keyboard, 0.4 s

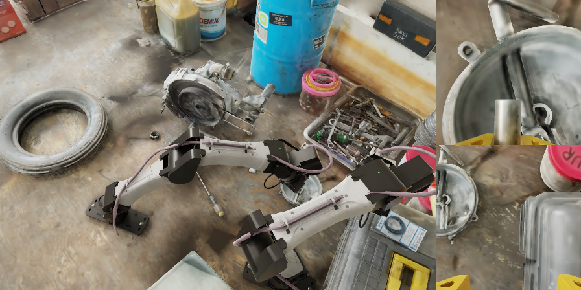R 354 720 382, 21 85 47, 90 2 -44, 46. L 251 914 541, 38 86 34, 65 1 -76, 13. Camera 983, 0 80 59, 100 0 0

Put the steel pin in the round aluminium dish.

L> a1 x13
